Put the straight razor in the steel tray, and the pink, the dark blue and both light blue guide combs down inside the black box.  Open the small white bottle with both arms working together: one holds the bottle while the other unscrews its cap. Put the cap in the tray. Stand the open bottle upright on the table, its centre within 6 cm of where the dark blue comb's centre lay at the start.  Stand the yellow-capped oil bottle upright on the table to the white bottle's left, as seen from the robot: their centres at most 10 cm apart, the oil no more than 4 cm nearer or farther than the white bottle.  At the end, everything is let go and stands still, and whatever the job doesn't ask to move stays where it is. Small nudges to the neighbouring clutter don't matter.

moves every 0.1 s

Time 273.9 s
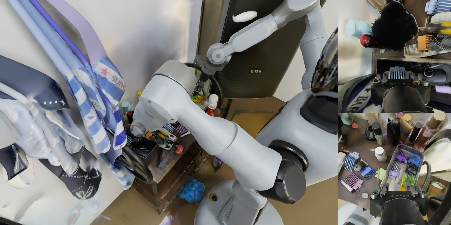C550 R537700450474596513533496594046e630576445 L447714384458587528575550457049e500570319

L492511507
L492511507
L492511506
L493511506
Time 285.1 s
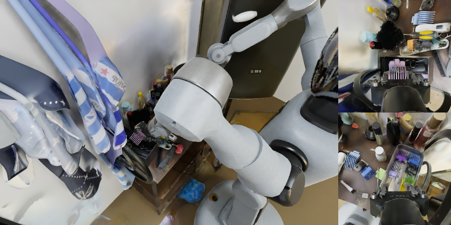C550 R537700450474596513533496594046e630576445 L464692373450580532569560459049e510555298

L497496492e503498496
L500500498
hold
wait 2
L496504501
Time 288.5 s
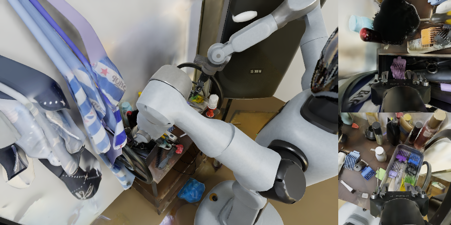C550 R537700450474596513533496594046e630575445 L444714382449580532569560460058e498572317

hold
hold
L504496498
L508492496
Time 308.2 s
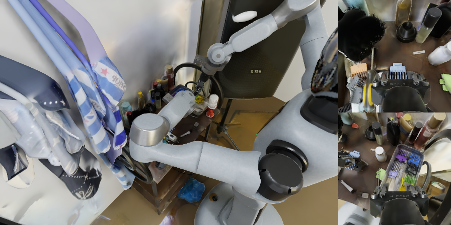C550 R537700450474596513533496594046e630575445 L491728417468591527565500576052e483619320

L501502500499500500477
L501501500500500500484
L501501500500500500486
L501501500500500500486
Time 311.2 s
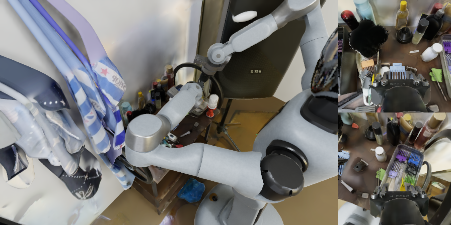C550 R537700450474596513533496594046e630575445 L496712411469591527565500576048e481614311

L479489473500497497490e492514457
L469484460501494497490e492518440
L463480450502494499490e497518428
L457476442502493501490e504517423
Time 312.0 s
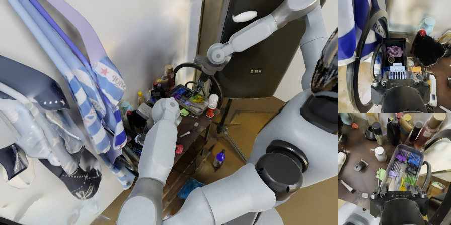C550 R537700450474596513533496594046e630575445 L464695370460589523550501586048e484624263

L496496489e504501489
L501500498
hold
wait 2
L498506501
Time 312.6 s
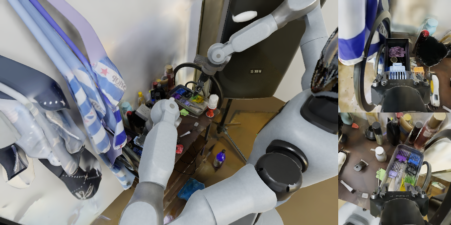C550 R537700450474596513533496594046e630575445 L464695369460589522550501586048e485624261

L496511502
L495515502
L496515503e498491504
L496515503e498487505
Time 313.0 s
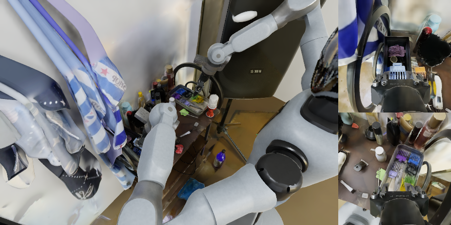C550 R537700450474596513533496594046e630575445 L462700370460589522550501586048e485623262

L494512503
L495513503
L495514503
L495515502e498490506
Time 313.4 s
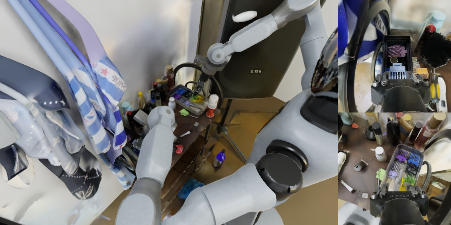C550 R537700450474596513533496594046e630575445 L460706371460589522550501586048e484622263

L495514503e497488507
L494513503
L495513503
L495514502
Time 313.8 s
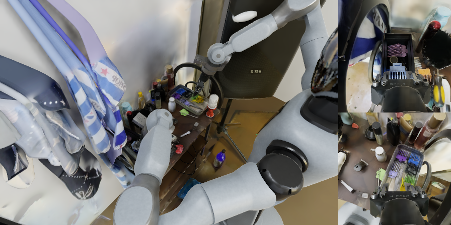C550 R537700450474596513533496594046e630575445 L458711372460589522550501586048e483620266

L495514503
L497509502e498492506
L499504501e499489505
L498500501500500500514
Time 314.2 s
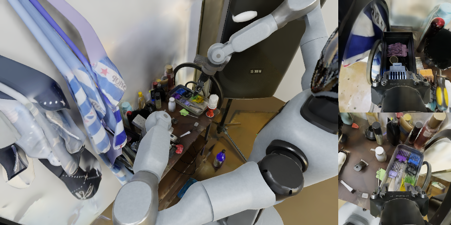C550 R537700450474596513533496594046e630575445 L457714372460589522550501586049e482618268

L499501501500500500508
L500500501500500500505
hold
hold
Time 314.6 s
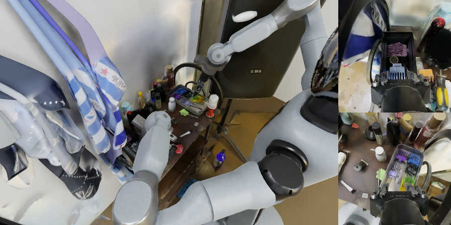C550 R537700450474596513533496594046e630575445 L457714372460589522550501586056e482618268

hold
L503495499
L506490497
L508488497
L508488496
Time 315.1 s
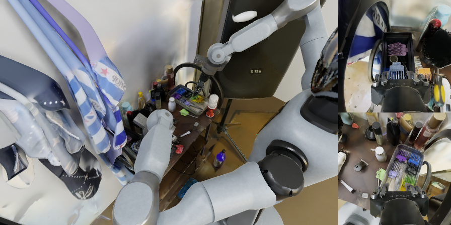C550 R537700450474596513533496594046e630575445 L460711371460589522550501587056e483617266

L508488496
L508488496
L508488496
L507489496
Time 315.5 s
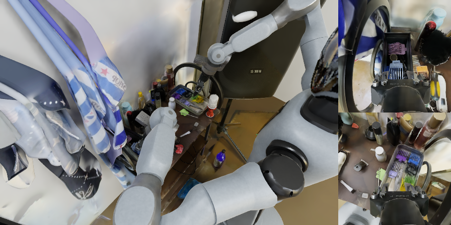C550 R537700450474596513533496594046e630575445 L463706370460589522550501587056e484616264

L507489498502501503505
L508488500503502505505
L510488501503502505500
L509488501503502505500
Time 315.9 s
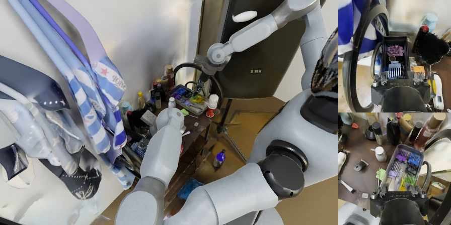C550 R537700450474596513533496594046e630575445 L465701370455585526552501586060e485616262

L509488501503502505500
L509488502504502505500
L509488503504503506500
L509489503504503506500e502495497
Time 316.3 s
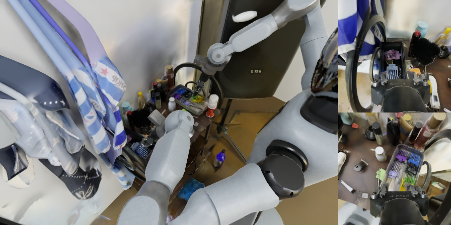C550 R537700450474596513533496594046e630575445 L468695371448579532554501584060e485616260

L510489503504502506500e501495498
L508490502503502505500
L506496501501502502500
L502500499
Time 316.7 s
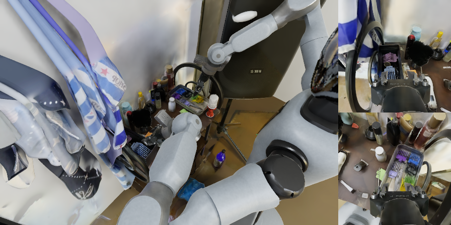C550 R537700450474596513533496594046e630575445 L471692372445575536556501583060e486615260

hold
hold
L502502503e499499503
L507507515501502499500e495496515
L514514531502506498500e490492530
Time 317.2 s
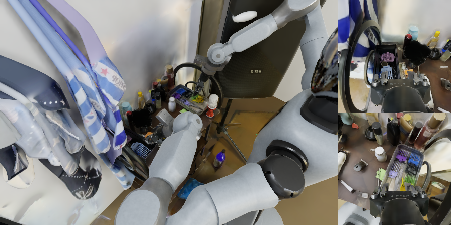C550 R537700450474596513533496594046e630575445 L473694377447575539559500581060e484614265

L519519543503509498500e488487544
L524522552503510499500e488484557
L526525557503512501500e491482568
L528525560504514502500e497481574
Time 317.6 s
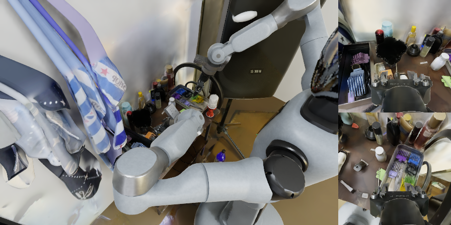C550 R537700450474596513533496594046e630575445 L485703400456573551571494570060e481607289

L527524559504514504500e504480577
L527520558504515506500e512480578
L526517555505516507500e519481574
L524512551505515508500e524483567
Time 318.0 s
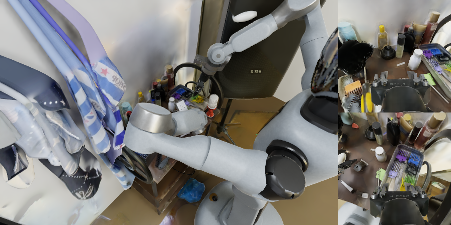C550 R537700450474596513533496594046e630575445 L499711424464566566586496551060e486599319

L522508544505514508500e526487558
L520504538505513507500e525489546
L514502527504510506500e521492533
L508500517502506504500e513494519
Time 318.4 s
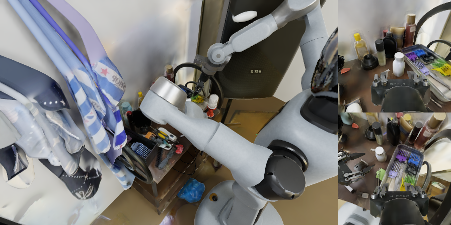C550 R537700450474596513533496594046e630575445 L507713437470559575593501536060e495595337

L502500507501503501500e505497507
L499499502
hold
hold
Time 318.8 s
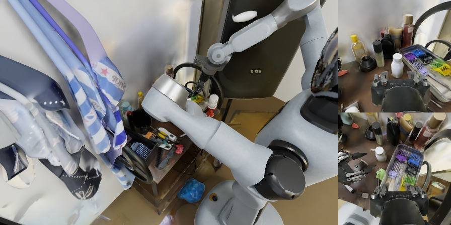C550 R537700450474596513533496594046e630575445 L507713438471558576594501534060e496595338

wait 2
L498503505
L496507510
L497510512e492520498
L497509512e490523495
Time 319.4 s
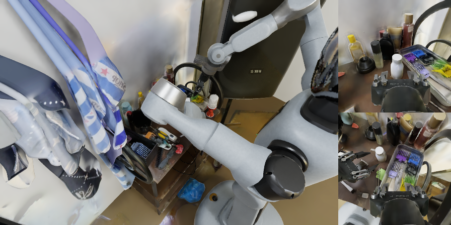C550 R537700450474596513533496594046e630575445 L506715442472558576594501534060e495599338

L495509511
L495508512
L498507509
L498507509e495516498
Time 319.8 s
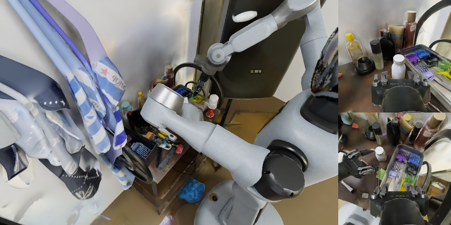C550 R537700450474596513533496594046e630575445 L505718446471558576594501534060e493604339

L499508510e494519497
L495509509
L496506508
L499504506
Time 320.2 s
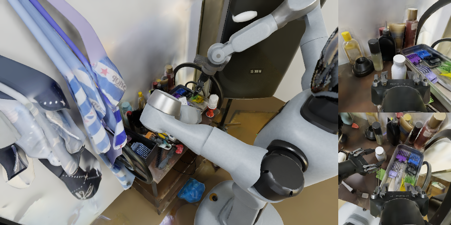C550 R537700450474596513533496594046e630575445 L503721449471558576594501535060e492609338

L501503505
L501503502499500500465e498508498
L502502501499500500465e497507497
L501501500500500500475
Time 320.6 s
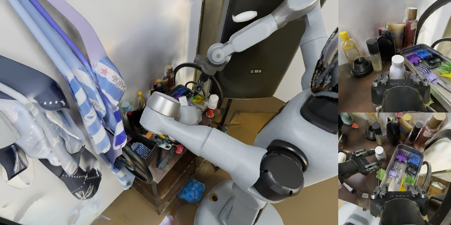C550 R537700450474596513533496594046e630575445 L503721450471558576594501535044e492611338

L500501500500500500482
L500501499500500500482
L500501499500500500482
L502496497
L504491495
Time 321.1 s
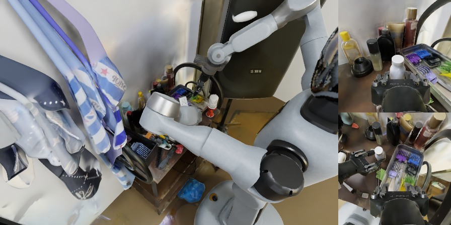C550 R537700450474596513533496594046e630575445 L503721449471558576594501535044e491610338

L505486495
L505485495
L506486495
L506486494e495496490
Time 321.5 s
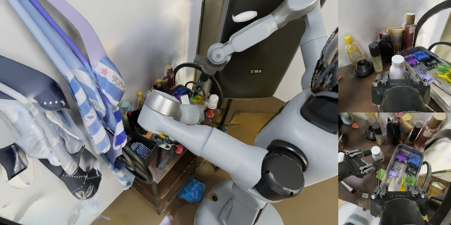C550 R537700450474596513533496594046e630575445 L505715447471558576594502535044e491607335

L505490496e495500491
L503496499
L502499501
hold
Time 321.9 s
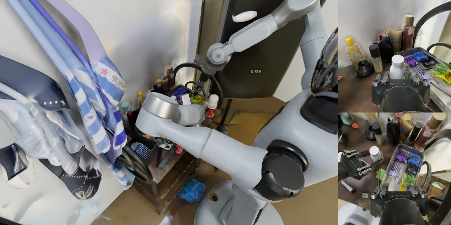C550 R537700450474596513533496594046e630575445 L506714446471558576594501535044e490607333

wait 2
L504499496
L508500491
L511500488
L510500488
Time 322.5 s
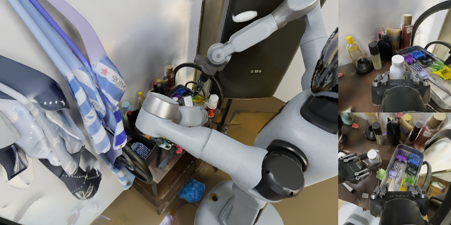C550 R537700450474596513533496594046e630575445 L509714443471558576594501535044e489606333

L509500488
L509500488
L509500490
L509499490
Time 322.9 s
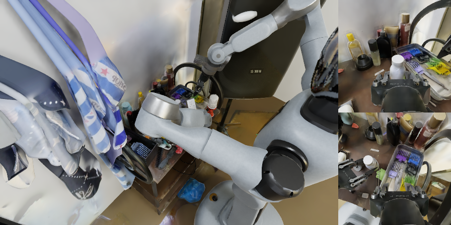C550 R537700450474596513533496594046e630575445 L512714438471558576594501535044e489606332

L509500489
L510500488e497504496
L510500488e497505495
L511501487
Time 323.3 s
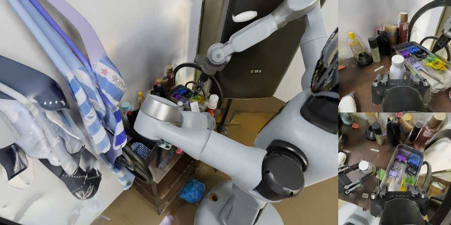C550 R537700450474596513533496594046e630575445 L515714434471558576594502535044e489607331

L511501488
L509501489
L508504491
L507506492
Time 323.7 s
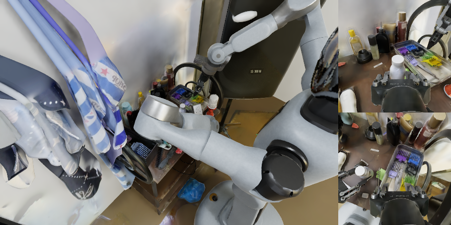C550 R537700450474596513533496594046e630575445 L518715430471558576594501535044e488608331

L507507493e497511498
L507506494e497512498
L505506494
L505505496
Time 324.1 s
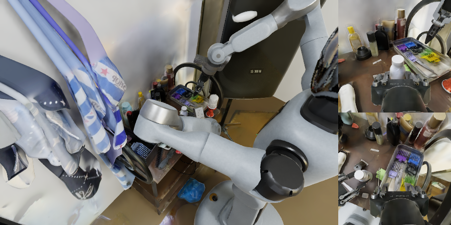C550 R537700450474596513533496594046e630575445 L520717428471558576594501535044e488611331

L504505496
L505504496
L505503496
L505503496
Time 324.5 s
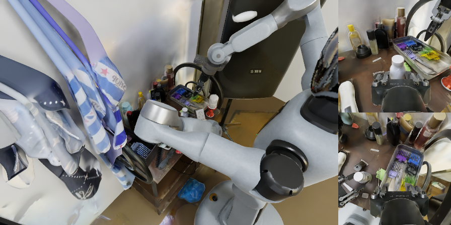C550 R537700450474596513533496594046e630575445 L521718427471558576594501535044e488612331

L505504497e498508498
L504504497e498509498
L503503496
L503502497
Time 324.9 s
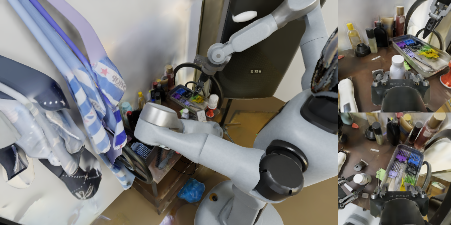C550 R537700450474596513533496594046e630575445 L523719426471558576594502535044e487615331

L503502497
L502504498
L502505500
L501505500
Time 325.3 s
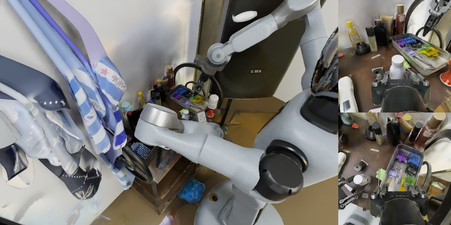C550 R537700450474596513533496594046e630575445 L523721425471558576594501535044e487616331

L501504500
L501504500
L501503500
L501503499
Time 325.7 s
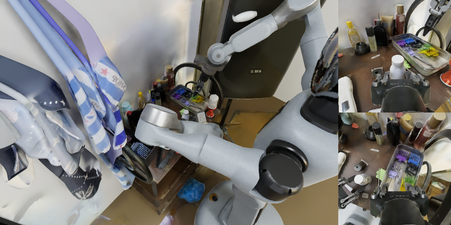C550 R537700450474596513533496594046e630575445 L523721425471558576594501535044e488616332

L501503499
L501502499
L501502498
L501502498
L501502498
L501502498
L501502499
L501502499
L501502498
L501502498
L501502498
R498500499501499500500e497499499 L501502498
R491499497501496501500e494499498 L501502498
R483497493501491502500e491498497 L501502498
R476495490501487503500e487498496 L501502498
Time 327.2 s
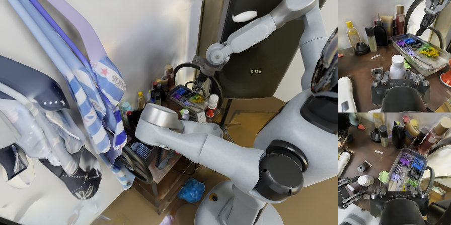C550 R532699447470595512524496597046e627575444 L523721426471558576594501535044e488616332

R472495485501484503500e483497494 L501502498
R471495480501481502500e480497493 L501502498
R472496476501478501500e478497491 L501502498
R475497473501476499500e476497490 L501502498
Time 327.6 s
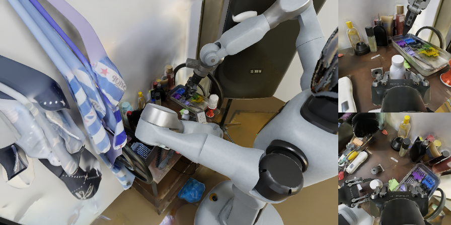C550 R521698438466594503494494600046e619573441 L523721426471558576594501535044e488616332

R481499471502476497500e475497489 L501502498
R487501471502475496500e475498488 L501502498
R494503472502475493500e475498487 L501502498
R499504476503477491500e475499487 L501502498
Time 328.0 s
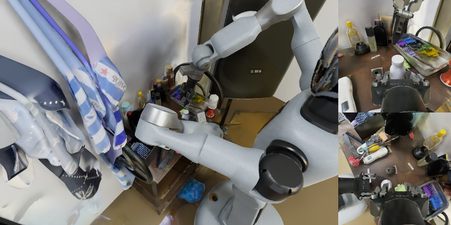C550 R518698426475597495457494590046e609573436 L523721426471558576594501535044e488616332

R504504480504478490500e477500487 L501502498
R508504485504480490500e479500487 L501502498
R509503490504484490500e481500488 L501502498
R509502494504487491500e484501489 L501502498
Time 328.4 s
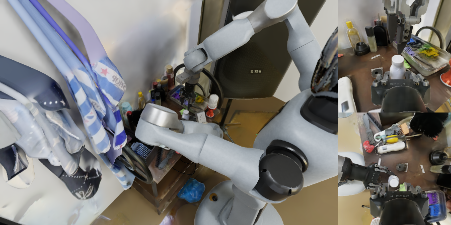C550 R523700421491600496433497574046e601572431 L523721426471558576594501535044e488616332

R508501496503489492500e487501491 L501502498
R506500498502492494500e490501493 L501502498
R502499499502496497500e494501496 L501502498
Re497501499 L501502498
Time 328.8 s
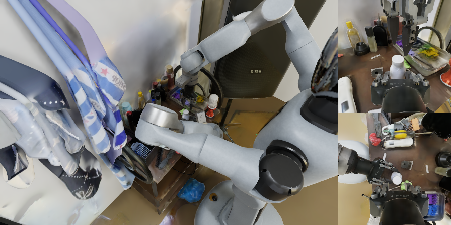C550 R525700420499600499426500568046e598573429 L523721426471558576594501535044e488616332

L501502498
L501502498
L501502498
L501502498
L501502498
L501502498
L501502498
L501502498
L501502498
L501502498
L501502498
L501502498
L501502498
R500506501 L501502498
R499512502 L501502498
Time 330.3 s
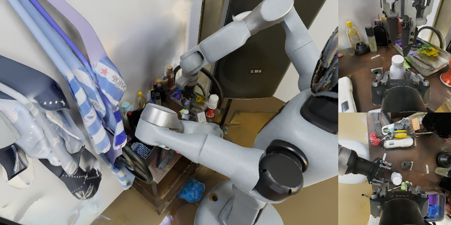C550 R525701420499600499426500568046e597573429 L523721426471558576594501535044e488616332

R498515503 L501502498
R498514503 L501502498
R499513502e492504496 L501502498
R500513501e492503496 L501502498
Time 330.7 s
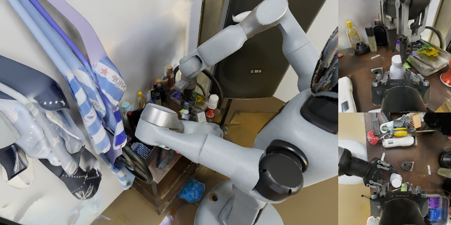C550 R524707420499600498426500568046e595576429 L523721426471558576594501535044e488616332

R501512502 L501502498
R500511501 L501502498
R500508500 L501502498
R500505500 L501502498
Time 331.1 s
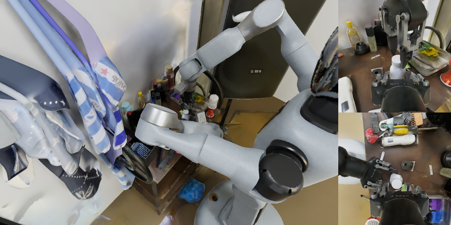C550 R525711421499600499426500567046e593578429 L523721426471558576594501535044e488616332

R500502501500500500469 L501502498
R500501500500500500469 L501502498
R499501500499500500478 L501502498
R500501500499500500484 L501502498
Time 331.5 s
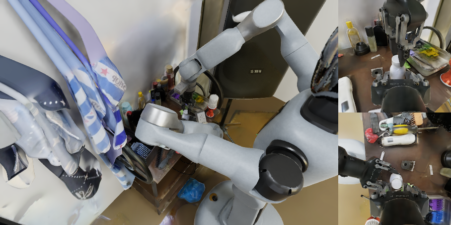C550 R525711421500600498426501568032e593578429 L523721426471558576594501535044e488616332

R500501500500500500484 L501502498
R500501500500500500484 L501502498
R500500500500476500490 L501502498
R500500500500453500490 L501502498
R500500500500447500490 L501502498
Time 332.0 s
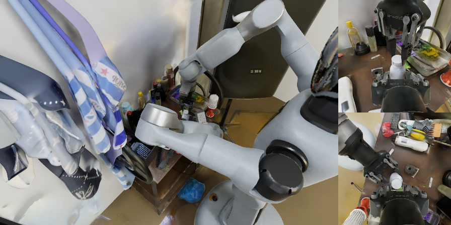C550 R525711421500600498404501528032e592577428 L523721426471558576594501535044e488616332

R500500500500447500490e504508510 L501502499
R500500500500448500490e507512516 L501502499
R500500499499449500490 L501502498
R500499499500463500490 L501501498
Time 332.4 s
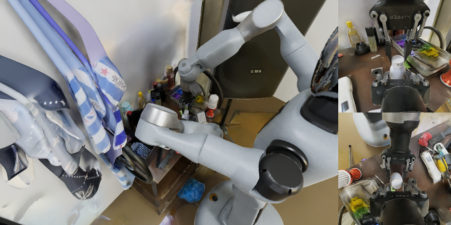C550 R525711422501600499411501454032e593580431 L523721426471557576594501535044e488616332

R500498500500477500490e508512515 L501501498
R500498500500481500490e511516520 L501502498
R500498499499482500490 L501502498
R500497500500481500490 L501501498
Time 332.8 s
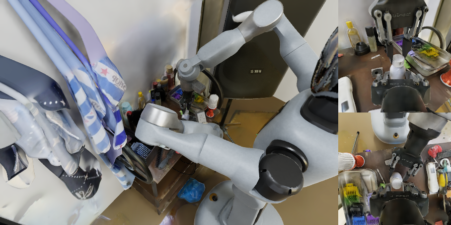C550 R525710423502600499430501429032e596583435 L523721426471557576594501535044e488616332

R500497500500481500490e509514514 L501501498
R500492500500490500490e512514517 L501502498
R500488499 L501502498
R500484500 L501501498
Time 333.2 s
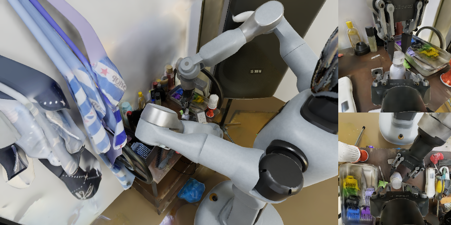C550 R525707422502600499439501421032e599586439 L523721426471557576594501535044e488616332

R500483500e510502507 L501501498
R500486502e510506509 L501502498
R500494499 L501502498
L501502498
